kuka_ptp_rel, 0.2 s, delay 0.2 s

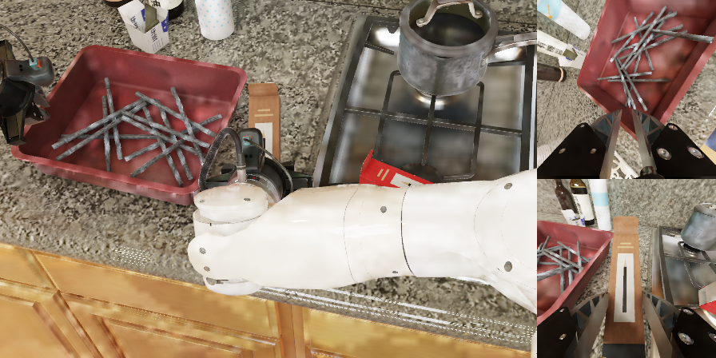R joints 14 -86 -23 -89 140 -7 -69, 578 78 76, 80 -1 -60, 3 -100 5, 45. L joints -1 -47 -24 -36 8 4 -78, 649 410 130, 44 -12 -89, -88 -25 -40, 16. Camera -13 -19 839, 60 9 -79, 6 -100 -7

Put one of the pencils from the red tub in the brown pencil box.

R: PTP_REL {A1 2.18, A2 2.69, A3 -5.23, A4 -7.03, A5 -8.97, A6 -5.07, A7 0.23}
R: GRIP(31.1)
L: PTP_REL {A1 2.70, A2 0.32, A3 -1.60, A4 -0.25, A5 -2.14, A6 6.58, A7 2.64}
